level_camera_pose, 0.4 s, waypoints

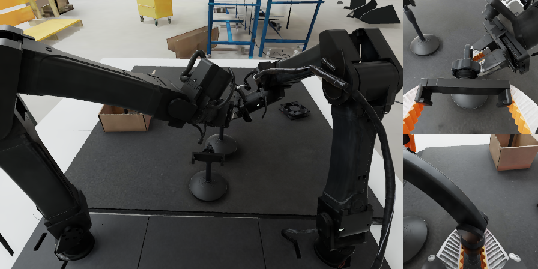R 63 417 576, -86 51 0, 3 5 100, 16. L 37 348 513, 30 53 79, 93 0 -36, 73. Camera 561, 0 65 76, 100 0 0
R516604394414551500503505600016 L509587378530553579593500464073

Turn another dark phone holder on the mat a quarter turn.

R517600398422551536542501591009 L507585380560552561571500430058
